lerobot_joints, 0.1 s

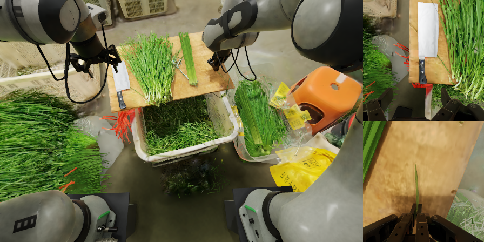R joints 5 40 2 -103 -3 142 -21, 642 -215 16, 0 -1 -100, 52 -85 0, 5. L joints 18 -2 -25 -138 -1 136 -21, 482 255 186, 0 0 -100, 26 -97 0, 84. Camera 59 0 699, 40 -4 -92, -4 -100 2
{"right_j1.pos": 5.5, "right_j2.pos": 40.1, "right_j3.pos": 2.5, "right_j4.pos": -103.0, "right_j5.pos": -3.2, "right_j6.pos": 142.4, "right_j7.pos": -21.5, "right_grip.pos": 6, "left_j1.pos": 18.3, "left_j2.pos": -2.1, "left_j3.pos": -24.5, "left_j4.pos": -138.2, "left_j5.pos": -1.4, "left_j6.pos": 135.5, "left_j7.pos": -20.7, "left_grip.pos": 96}

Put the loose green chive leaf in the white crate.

{"right_j1.pos": 5.2, "right_j2.pos": 35.1, "right_j3.pos": 2.9, "right_j4.pos": -104.9, "right_j5.pos": -2.7, "right_j6.pos": 138.8, "right_j7.pos": -21.8, "right_grip.pos": 0, "left_j1.pos": 18.3, "left_j2.pos": -2.1, "left_j3.pos": -24.5, "left_j4.pos": -138.2, "left_j5.pos": -1.4, "left_j6.pos": 135.5, "left_j7.pos": -20.7, "left_grip.pos": 96}
